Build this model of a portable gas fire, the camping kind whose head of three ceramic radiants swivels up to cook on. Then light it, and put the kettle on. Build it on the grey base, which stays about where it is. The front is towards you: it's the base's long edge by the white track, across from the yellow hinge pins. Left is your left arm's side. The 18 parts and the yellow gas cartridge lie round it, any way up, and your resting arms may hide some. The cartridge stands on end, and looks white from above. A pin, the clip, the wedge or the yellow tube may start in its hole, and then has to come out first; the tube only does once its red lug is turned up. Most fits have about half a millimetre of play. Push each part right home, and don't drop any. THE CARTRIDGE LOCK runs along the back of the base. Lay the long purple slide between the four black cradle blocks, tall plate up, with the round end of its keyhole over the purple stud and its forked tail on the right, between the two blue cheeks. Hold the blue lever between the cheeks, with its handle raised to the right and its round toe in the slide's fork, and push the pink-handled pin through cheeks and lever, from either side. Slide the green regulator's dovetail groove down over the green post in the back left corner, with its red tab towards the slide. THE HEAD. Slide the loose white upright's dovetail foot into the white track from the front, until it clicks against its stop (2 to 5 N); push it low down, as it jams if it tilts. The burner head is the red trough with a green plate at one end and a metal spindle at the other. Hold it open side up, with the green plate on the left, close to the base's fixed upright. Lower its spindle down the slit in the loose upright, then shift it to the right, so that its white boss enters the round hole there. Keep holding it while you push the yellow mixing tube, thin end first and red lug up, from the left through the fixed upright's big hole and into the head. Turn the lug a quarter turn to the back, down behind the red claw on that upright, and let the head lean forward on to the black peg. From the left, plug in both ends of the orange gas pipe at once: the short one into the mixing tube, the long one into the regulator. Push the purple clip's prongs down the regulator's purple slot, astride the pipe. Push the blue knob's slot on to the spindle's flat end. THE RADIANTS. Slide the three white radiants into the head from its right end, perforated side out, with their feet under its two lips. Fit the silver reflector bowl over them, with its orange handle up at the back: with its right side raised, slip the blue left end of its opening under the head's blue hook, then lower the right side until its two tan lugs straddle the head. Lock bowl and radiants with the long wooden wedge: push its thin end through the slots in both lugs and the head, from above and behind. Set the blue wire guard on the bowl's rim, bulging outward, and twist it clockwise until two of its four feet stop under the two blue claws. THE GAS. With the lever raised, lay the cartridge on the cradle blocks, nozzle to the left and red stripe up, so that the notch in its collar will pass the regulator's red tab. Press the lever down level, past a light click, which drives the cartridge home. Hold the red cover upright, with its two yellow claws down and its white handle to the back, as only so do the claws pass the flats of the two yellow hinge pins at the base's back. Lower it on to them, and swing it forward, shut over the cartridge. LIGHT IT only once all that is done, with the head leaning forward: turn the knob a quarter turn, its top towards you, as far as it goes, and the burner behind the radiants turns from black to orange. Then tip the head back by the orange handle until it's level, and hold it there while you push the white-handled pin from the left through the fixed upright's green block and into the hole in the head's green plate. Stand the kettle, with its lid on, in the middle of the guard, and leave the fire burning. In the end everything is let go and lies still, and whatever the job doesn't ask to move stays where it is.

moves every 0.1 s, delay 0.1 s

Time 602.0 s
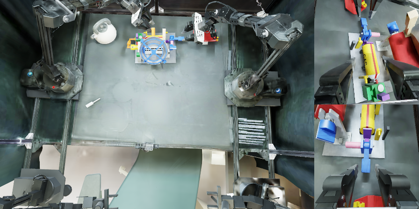C580 R535744385442582499494497600033 L497735392573560468490462408053

R506488499513486496500 L498491500499498500500
R505489501515485496500 L499479501497495499500
R503489500515484495500 L500469501496492499500
R502490499514484495500 L506464500494490499500
R501490499513485496500 L513463498493488499500
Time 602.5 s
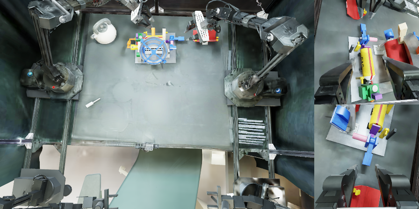C580 R539741384449586501472482594033 L497727393575559470496459409053

R501491500511488497500 L513471498495491499500
R501491500511488497500 L523472497496491498500
R502490499512487497500 L531474497495490498500
R501491499510489497500 L529478497496491498500
R503492498510489496492 L534486498496492498500
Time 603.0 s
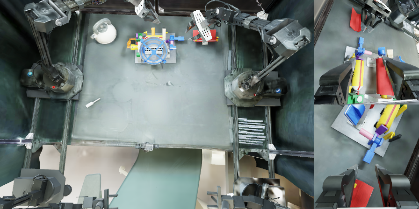C580 R541739384453588505456472585033 L504717392579556477510450414053

R504493498511487495492 L538493501496491498500
R503493498510488496495 L533500502496492499500
R504494497510488496500 L534508503496493500500
R506495497510487495500 L537514505496493500500
R506496496509488496500 L532515506497493500500
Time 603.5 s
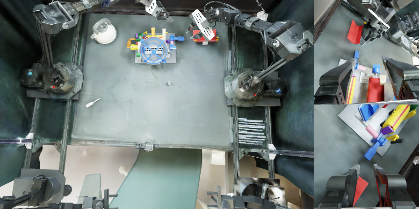C580 R543737384459591510439465571026 L519713392583553484520443420053

R507497495509487495500 L532518507497494500500
R508497495510486494500 L534521509497494499500
R507497495508488495500 L529520509498495500500
R508497494509487494500 L525520509498495500500
R510497494511485493500 L525520509498495500500
